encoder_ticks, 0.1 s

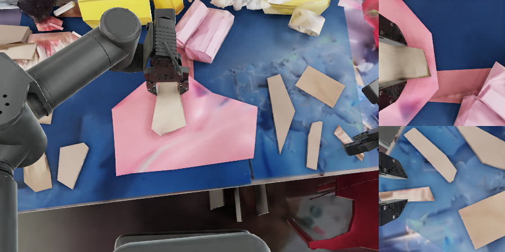R joints -7 -78 11 -113 -46 76 35, 357 -439 30, 8 15 -99, 55 -83 -8, 37. L joints -80 15 -93 -57 160 44 73, 505 45 29, 0 0 -100, 3 -100 0, 60. Camera 149 1 854, 29 -1 -96, 0 -100 1
1970,1160,2176,763,1520,2914,2447,37,1135,2217,994,1396,3865,2549,2881,60

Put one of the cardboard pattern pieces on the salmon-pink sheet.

1781,1206,2358,745,1656,3009,2520,35,1137,2201,990,1420,3858,2560,2870,54
